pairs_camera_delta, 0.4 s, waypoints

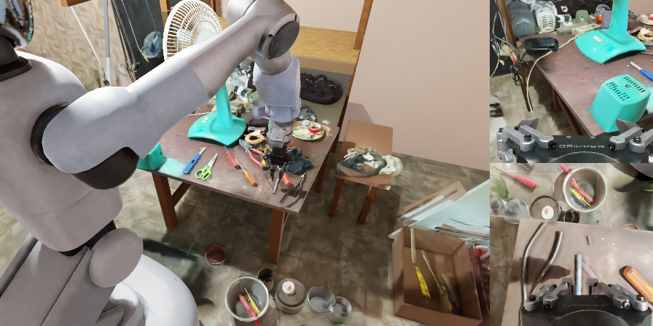R 111 61 1048, 0 76 64, -96 -17 20, 18. L -550 -102 1092, 57 6 82, 70 48 -53, 103. Camera 766, 0 -76 -65

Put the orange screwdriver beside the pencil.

R: rotation rx=-0.2 ry=+35.6 rz=+30.5 grip=+1
